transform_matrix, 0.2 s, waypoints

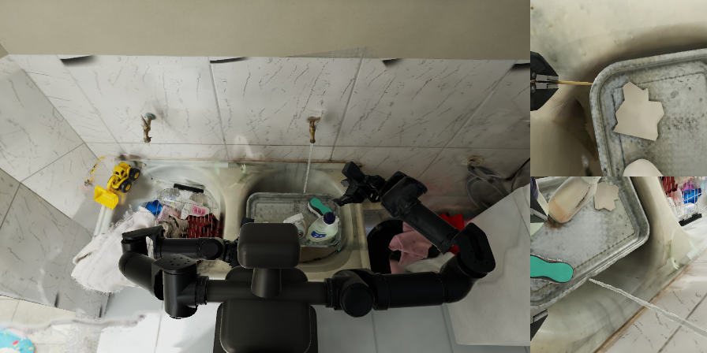R 414 -274 202, 31 53 -79, 87 -50 0, 79. L 219 84 41, 30 -6 -95, -21 -98 0, 2. Camera -147 -4 1326, 49 1 -87, 2 -100 0
right matrix: 0.393 0.867 0.308 0.414 0.684 -0.499 0.532 -0.274 0.615 0.001 -0.789 0.202; gripper: 0.079
left matrix: 0.930 -0.211 0.300 0.219 -0.201 -0.978 -0.064 0.084 0.307 -0.001 -0.952 0.041; gripper: 0.002

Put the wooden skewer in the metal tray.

right matrix: 0.393 0.867 0.307 0.413 0.684 -0.499 0.532 -0.274 0.614 0.002 -0.789 0.203; gripper: 0.080
left matrix: 0.933 -0.182 0.312 0.255 -0.174 -0.983 -0.054 0.079 0.316 -0.004 -0.949 0.043; gripper: 0.000
